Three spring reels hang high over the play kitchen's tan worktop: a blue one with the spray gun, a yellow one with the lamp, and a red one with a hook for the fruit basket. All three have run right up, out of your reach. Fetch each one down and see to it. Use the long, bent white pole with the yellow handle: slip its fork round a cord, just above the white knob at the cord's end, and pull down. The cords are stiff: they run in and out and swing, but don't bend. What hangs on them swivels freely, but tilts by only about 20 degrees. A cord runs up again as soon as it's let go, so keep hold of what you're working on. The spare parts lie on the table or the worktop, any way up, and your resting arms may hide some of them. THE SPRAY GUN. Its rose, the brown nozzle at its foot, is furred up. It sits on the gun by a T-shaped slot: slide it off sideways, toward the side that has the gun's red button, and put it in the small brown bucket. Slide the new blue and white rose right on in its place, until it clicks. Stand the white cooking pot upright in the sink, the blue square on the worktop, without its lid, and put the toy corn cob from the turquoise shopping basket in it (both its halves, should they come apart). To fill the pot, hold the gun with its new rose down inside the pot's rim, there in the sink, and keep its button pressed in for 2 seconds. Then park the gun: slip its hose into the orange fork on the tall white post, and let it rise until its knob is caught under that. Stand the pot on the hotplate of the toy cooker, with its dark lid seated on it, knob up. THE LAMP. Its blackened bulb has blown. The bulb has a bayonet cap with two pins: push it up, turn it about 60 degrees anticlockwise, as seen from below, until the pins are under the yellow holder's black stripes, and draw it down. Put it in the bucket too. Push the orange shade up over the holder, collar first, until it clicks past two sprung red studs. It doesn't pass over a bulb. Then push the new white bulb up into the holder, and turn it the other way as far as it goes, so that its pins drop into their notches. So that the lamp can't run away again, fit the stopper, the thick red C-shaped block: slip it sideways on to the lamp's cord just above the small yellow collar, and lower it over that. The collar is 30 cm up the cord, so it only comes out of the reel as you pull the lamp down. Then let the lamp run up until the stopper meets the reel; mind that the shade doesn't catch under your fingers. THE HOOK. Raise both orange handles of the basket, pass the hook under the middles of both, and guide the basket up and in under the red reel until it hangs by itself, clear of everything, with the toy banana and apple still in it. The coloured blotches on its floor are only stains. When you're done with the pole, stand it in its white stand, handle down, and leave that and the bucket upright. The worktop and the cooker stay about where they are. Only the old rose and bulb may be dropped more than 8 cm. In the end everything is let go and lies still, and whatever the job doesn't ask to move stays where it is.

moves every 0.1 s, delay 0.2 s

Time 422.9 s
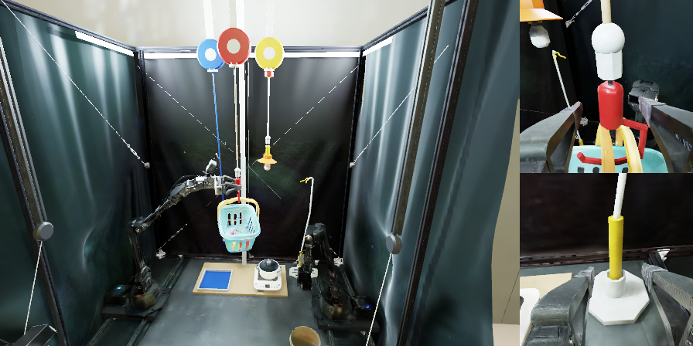C516 R559734564506509599600500494049 L476599519598501522522502402059

hold
hold
L486498495
L472495492
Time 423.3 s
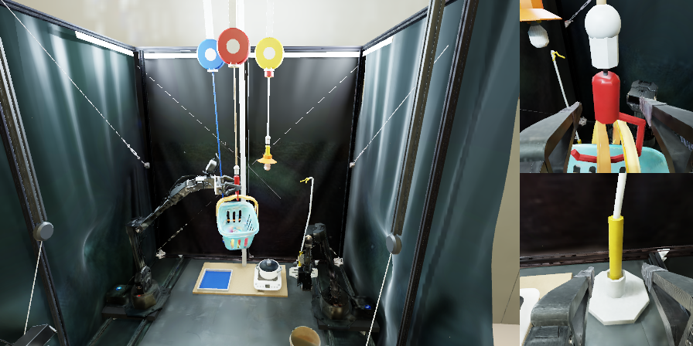C516 R559734564506509599600500494049 L476599519598501521521502402060

L472494491
L473496489
L475500490
L476499491
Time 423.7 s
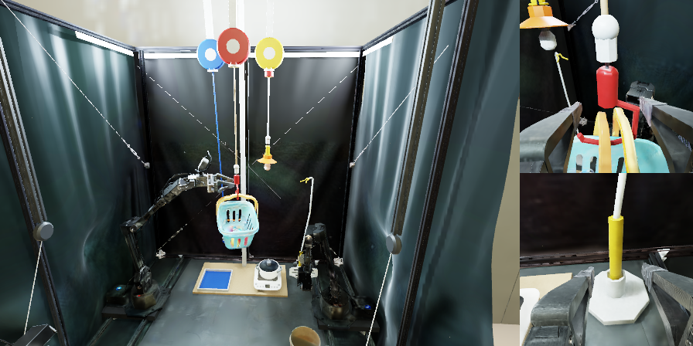C516 R559734564506509599600500494049 L468596518598500522522501402060

L485501494
L490503495
L492504495
L492504495
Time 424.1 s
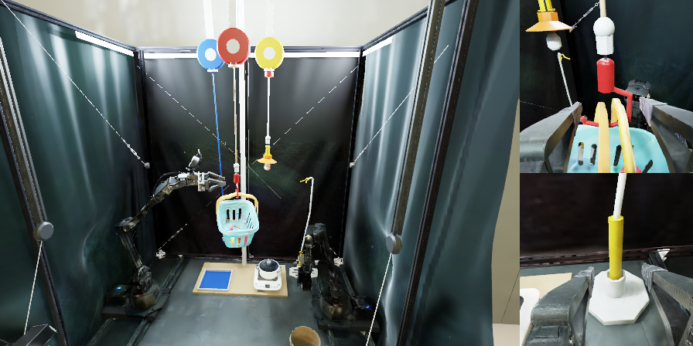C516 R559734564506509599600500494049 L459594516598499522522501402060

L493504496
L495505496
L497505496
L498506496
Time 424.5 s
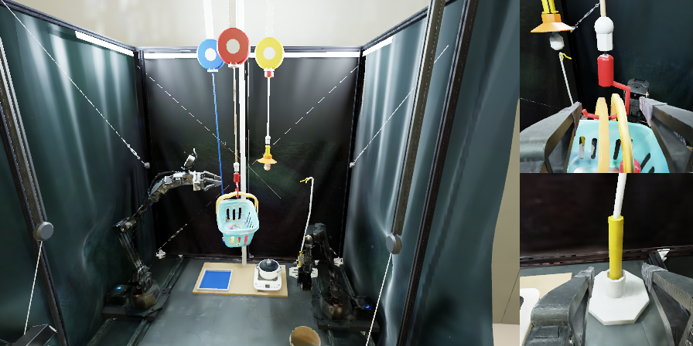C516 R559734564506509599600500494049 L454593515598499522522501402060

L499506496
L499506496
L502506496
L505507498
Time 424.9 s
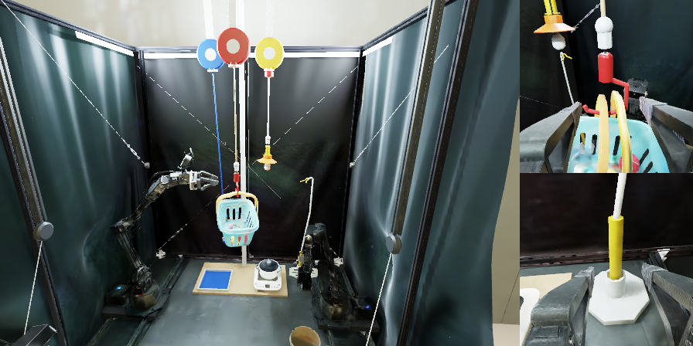C516 R559734564506509599600500494049 L451592514598499522522501402060

L506508498
L507508498
L507508498
L507507498
L507507498
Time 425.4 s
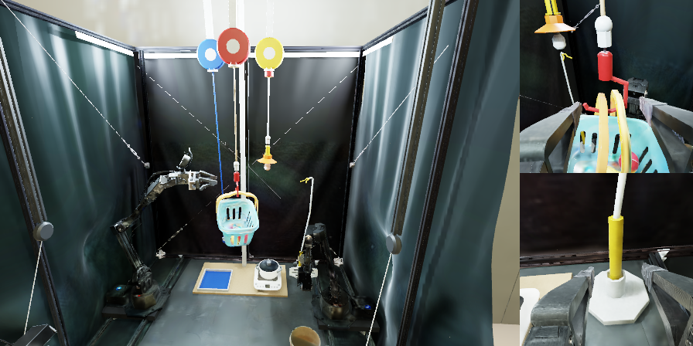C516 R559734564506509599600500494049 L450592514598499522522501402060

L505505499
L504503499
L502501500
hold
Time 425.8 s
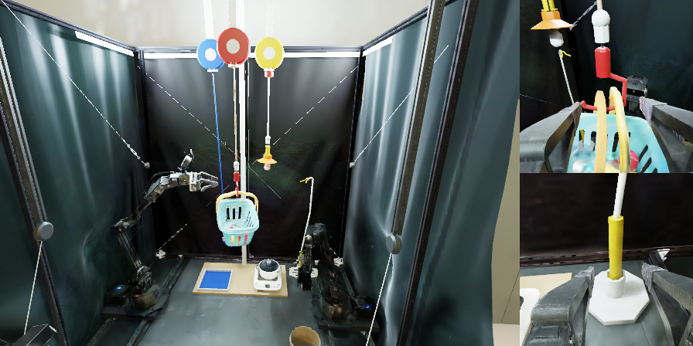C516 R559734564506509599600500494049 L451594514598500521521501402060

hold
hold
hold
hold
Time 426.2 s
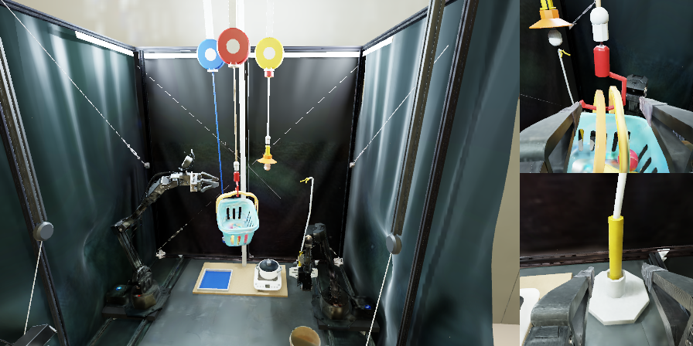C516 R559734564506509599600500494049 L452594514598501521521502402060

hold
L499499500
L499499500
hold
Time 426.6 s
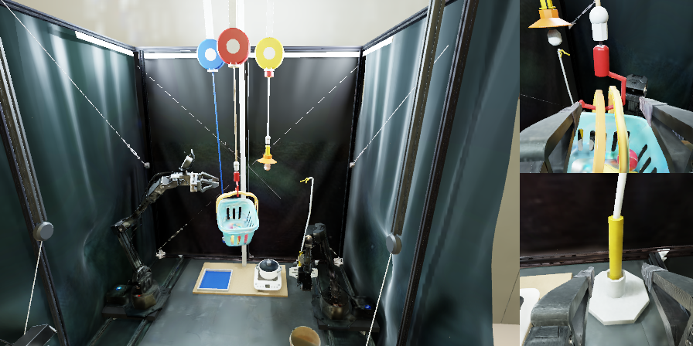C516 R559734564506509599600500494049 L452594513598501521521501402060

hold
hold
hold
hold
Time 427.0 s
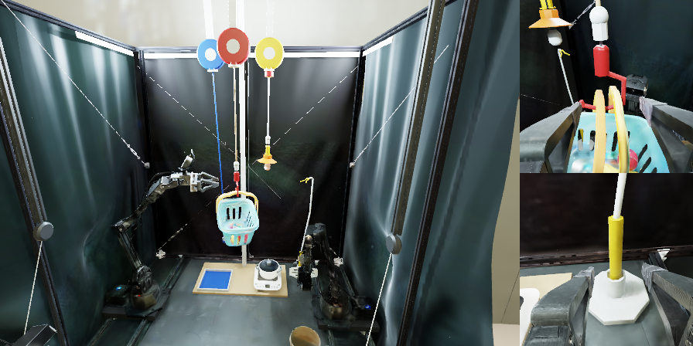C516 R559734564506509599600500494049 L452594513598501521521501402060

done
